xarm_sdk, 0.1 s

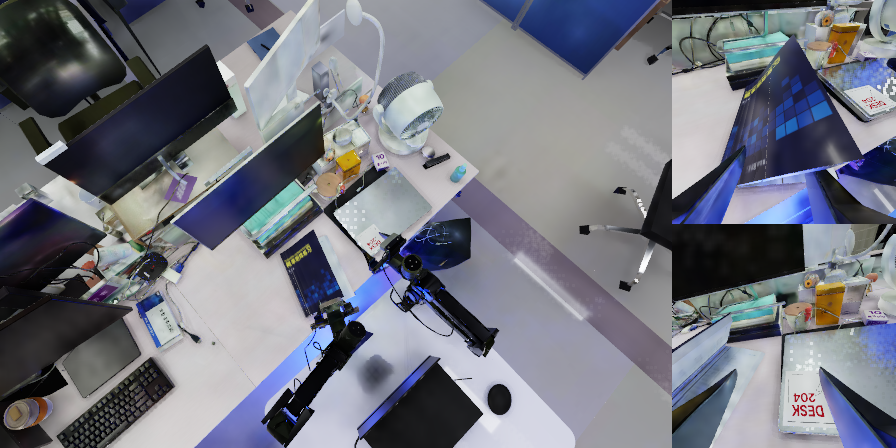R 237 -286 129, 97 7 -24, 3 -99 -16, 87. L 193 -39 97, 85 -32 -42, -35 -94 -1, 61. Camera 84 23 1373, 22 -20 -95, -66 -75 0
right.set_servo_cartesian([237.0, -285.9, 129.2, -146.3, -73.0, -30.6])
right.set_gripper_position(850)
left.set_servo_cartesian([192.7, -39.4, 96.8, -178.9, -65.0, -21.5])
left.set_gripper_position(589)

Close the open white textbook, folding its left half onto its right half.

right.set_servo_cartesian([237.0, -285.9, 129.3, -146.3, -73.0, -30.6])
left.set_servo_cartesian([193.3, -44.8, 87.1, -154.2, -61.9, -46.1])
left.set_gripper_position(578)
